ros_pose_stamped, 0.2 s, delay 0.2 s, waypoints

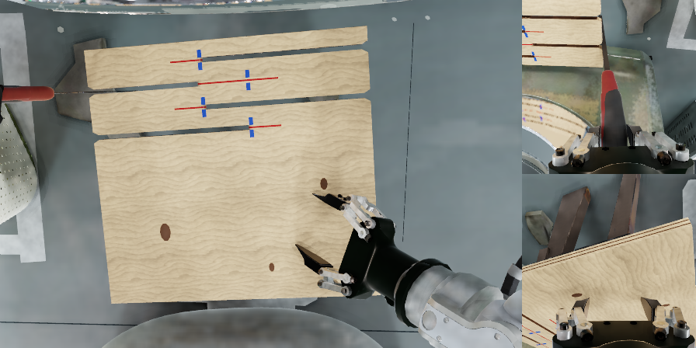R 371 -121 222, 23 63 -74, -94 34 -1, 65. L 535 177 392, 66 -6 -75, -3 99 -11, 31. Camera 529 -159 954, -13 13 -98, -4 -99 -12
right_pose: {position: {x: 0.3707, y: -0.1211, z: 0.2216}, orientation: {x: -0.539, y: 0.763, z: 0.204, w: 0.294}}
right_gripper: {position: 0.0648}
left_pose: {position: {x: 0.5353, y: 0.1774, z: 0.3917}, orientation: {x: -0.031, y: 0.935, z: -0.046, w: 0.350}}
left_gripper: {position: 0.0308}

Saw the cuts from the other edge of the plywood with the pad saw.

right_pose: {position: {x: 0.3689, y: -0.1262, z: 0.2153}, orientation: {x: -0.540, y: 0.766, z: 0.199, w: 0.286}}
right_gripper: {position: 0.0643}
left_pose: {position: {x: 0.5368, y: 0.1440, z: 0.3839}, orientation: {x: -0.036, y: 0.938, z: -0.056, w: 0.341}}
left_gripper: {position: 0.0000}
